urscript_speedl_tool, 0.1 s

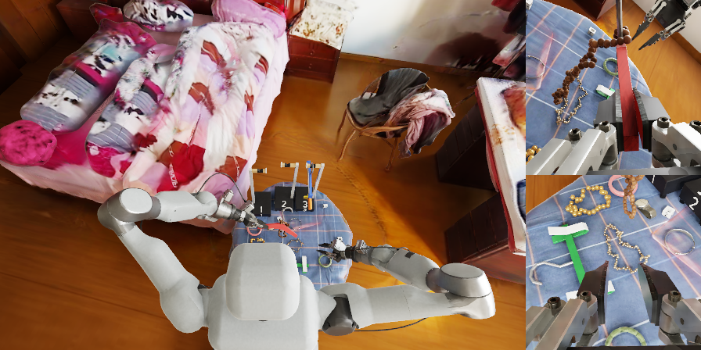R 245 1263 395, -70 64 33, 43 -1 91, 28. L -2 1144 456, 81 57 -13, 26 -55 -79, 10. Camera 1442, -1 84 54, 100 1 0

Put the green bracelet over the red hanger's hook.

speedl(in_tool([-0.147, -0.015, 0.009, 0.05, -0.04, -0.04]), a=5) # right
rq_move(183) # right
speedl(in_tool([-0.036, -0.012, -0.024, -0.10, 0.24, 0.32]), a=5) # left
rq_move(255) # left
